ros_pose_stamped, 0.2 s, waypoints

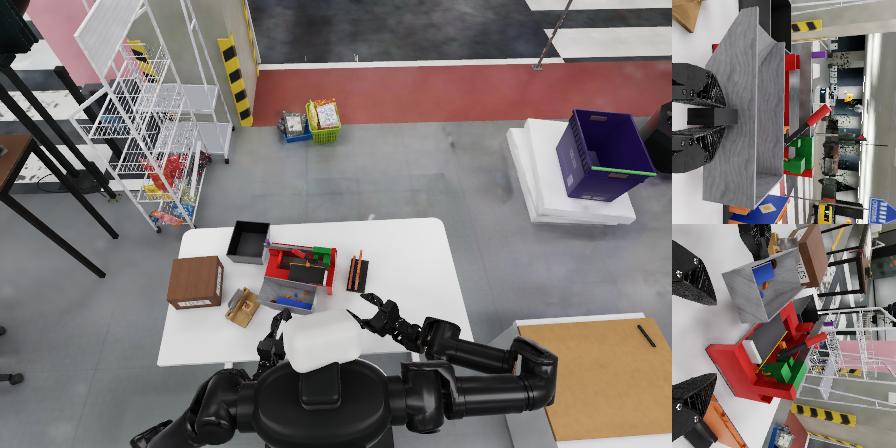R 355 -111 190, 64 64 -42, 70 -71 0, 69. L 352 138 117, 95 -24 -18, -25 -97 2, 16. Camera -113 -26 1424, 55 -2 -84, -4 -100 0
right_pose: {position: {x: 0.3545, y: -0.1107, z: 0.1904}, orientation: {x: -0.780, y: -0.322, z: -0.497, w: 0.203}}
right_gripper: {position: 0.0690}
left_pose: {position: {x: 0.3521, y: 0.1379, z: 0.1168}, orientation: {x: 0.764, y: -0.090, z: 0.633, w: 0.085}}
left_gripper: {position: 0.0160}

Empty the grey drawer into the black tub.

right_pose: {position: {x: 0.3546, y: -0.1108, z: 0.1905}, orientation: {x: -0.780, y: -0.322, z: -0.496, w: 0.204}}
right_gripper: {position: 0.0701}
left_pose: {position: {x: 0.3961, y: 0.1786, z: 0.2225}, orientation: {x: 0.765, y: -0.065, z: 0.638, w: 0.064}}
left_gripper: {position: 0.0000}
